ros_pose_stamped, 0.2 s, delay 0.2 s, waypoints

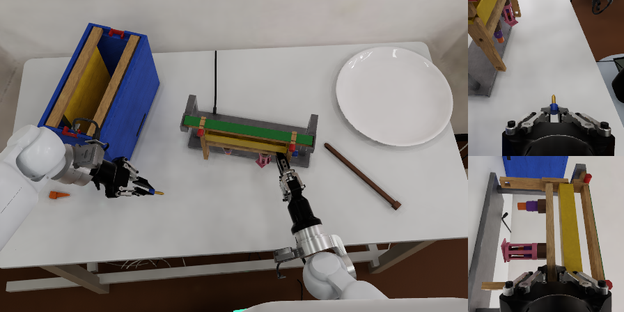R 533 -84 137, 95 29 7, -8 2 100, 14. L 461 215 89, -3 -57 -82, -99 12 -5, 13. Camera 108 26 1081, 40 -1 -91, -2 -100 0
right_pose: {position: {x: 0.5333, y: -0.0845, z: 0.1368}, orientation: {x: 0.395, y: 0.555, z: 0.579, w: 0.448}}
right_gripper: {position: 0.0141}
left_pose: {position: {x: 0.4612, y: 0.2145, z: 0.0892}, orientation: {x: 0.627, y: -0.720, z: 0.214, w: 0.205}}
left_gripper: {position: 0.0133}

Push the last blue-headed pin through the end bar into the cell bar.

right_pose: {position: {x: 0.5333, y: -0.0844, z: 0.1368}, orientation: {x: 0.394, y: 0.561, z: 0.577, w: 0.444}}
right_gripper: {position: 0.0000}
left_pose: {position: {x: 0.4970, y: 0.1756, z: 0.1110}, orientation: {x: 0.604, y: -0.734, z: 0.221, w: 0.220}}
left_gripper: {position: 0.0000}
